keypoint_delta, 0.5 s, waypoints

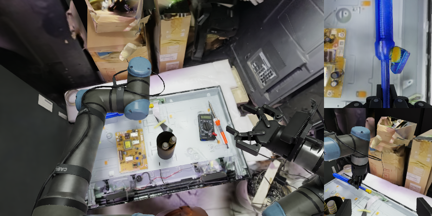R 214 548 222, -70 35 63, 67 0 74, 87. L -127 832 370, -20 98 -4, -23 0 97, 11. Camera 921, 0 91 42, 100 0 0

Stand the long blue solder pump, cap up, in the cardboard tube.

R500500500497501497503501503 L498417479553493558560501586
